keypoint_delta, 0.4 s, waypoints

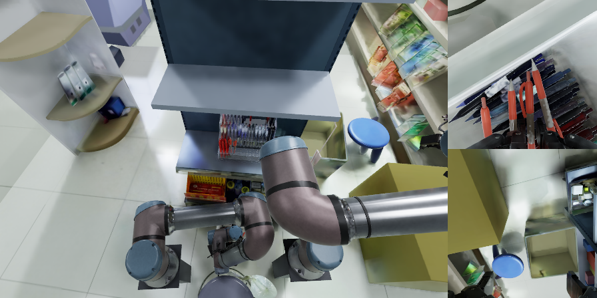R 668 566 374, 19 88 44, -93 1 38, 87. L 25 1499 302, -5 99 12, -82 -11 56, 16. Camera 998, -2 82 57, 100 2 0

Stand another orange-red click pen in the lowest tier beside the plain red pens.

R499500500505500497498500502 L499504500512501492487498509
